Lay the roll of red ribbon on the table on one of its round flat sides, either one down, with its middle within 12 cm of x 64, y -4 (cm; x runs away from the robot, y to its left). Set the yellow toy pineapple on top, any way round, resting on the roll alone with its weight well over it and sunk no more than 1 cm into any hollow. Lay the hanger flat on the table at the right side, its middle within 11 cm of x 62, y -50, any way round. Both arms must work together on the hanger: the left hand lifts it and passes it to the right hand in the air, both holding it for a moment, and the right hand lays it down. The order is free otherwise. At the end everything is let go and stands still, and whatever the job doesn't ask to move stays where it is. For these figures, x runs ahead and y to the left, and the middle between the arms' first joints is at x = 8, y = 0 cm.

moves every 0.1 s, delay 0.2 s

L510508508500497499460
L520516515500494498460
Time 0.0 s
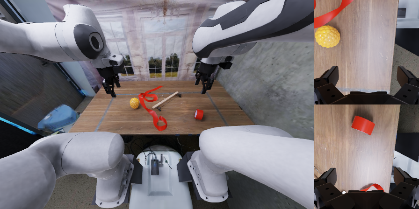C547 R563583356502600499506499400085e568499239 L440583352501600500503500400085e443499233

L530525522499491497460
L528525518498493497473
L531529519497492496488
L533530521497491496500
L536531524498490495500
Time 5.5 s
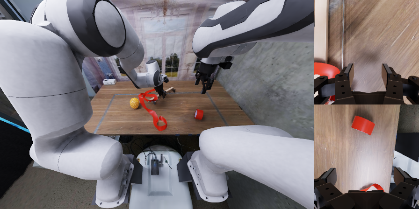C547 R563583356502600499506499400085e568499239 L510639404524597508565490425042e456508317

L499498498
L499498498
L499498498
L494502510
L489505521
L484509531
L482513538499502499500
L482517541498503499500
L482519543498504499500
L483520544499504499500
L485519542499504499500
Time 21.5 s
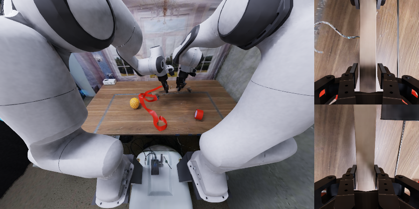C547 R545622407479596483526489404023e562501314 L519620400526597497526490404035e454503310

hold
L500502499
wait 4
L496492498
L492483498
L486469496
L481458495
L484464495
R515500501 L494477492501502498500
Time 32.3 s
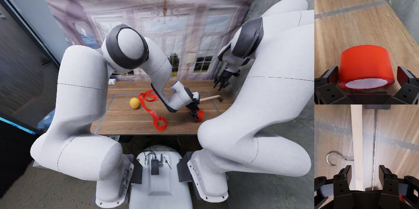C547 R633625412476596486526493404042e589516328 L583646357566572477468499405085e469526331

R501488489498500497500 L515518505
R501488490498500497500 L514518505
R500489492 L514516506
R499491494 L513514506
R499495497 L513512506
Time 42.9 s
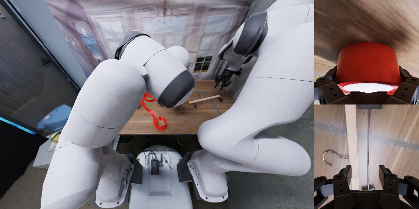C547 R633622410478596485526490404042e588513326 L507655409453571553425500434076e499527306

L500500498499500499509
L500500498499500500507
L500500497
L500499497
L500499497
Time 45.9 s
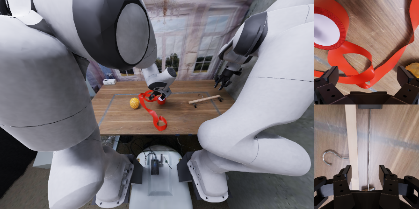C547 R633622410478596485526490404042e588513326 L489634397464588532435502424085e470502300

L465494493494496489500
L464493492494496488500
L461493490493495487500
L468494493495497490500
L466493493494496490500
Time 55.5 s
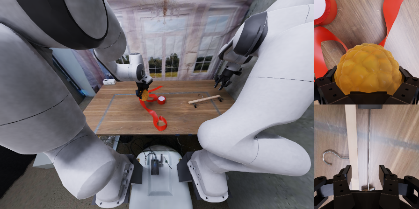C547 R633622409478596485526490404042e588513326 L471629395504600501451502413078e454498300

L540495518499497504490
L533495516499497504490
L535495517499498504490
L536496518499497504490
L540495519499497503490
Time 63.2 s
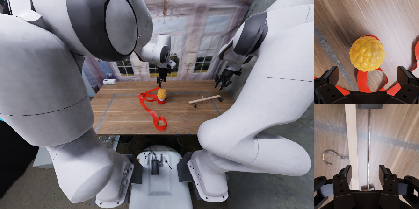C547 R633622409478596485526490404042e588513326 L509609408500600500453500412085e465503306

hold
hold
hold
hold
hold
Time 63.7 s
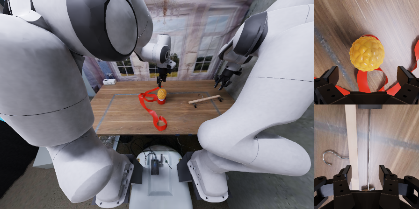C547 R633622409478596485526490404042e588513326 L509609408500600500453500412085e465503306

hold
hold
hold
hold
hold
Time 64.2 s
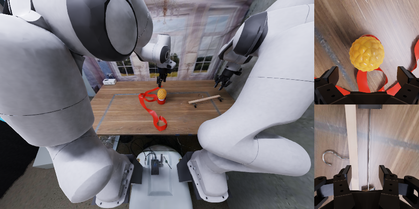C547 R633622409478596485526490404042e588513326 L509609408499600500453500412085e465503306

done
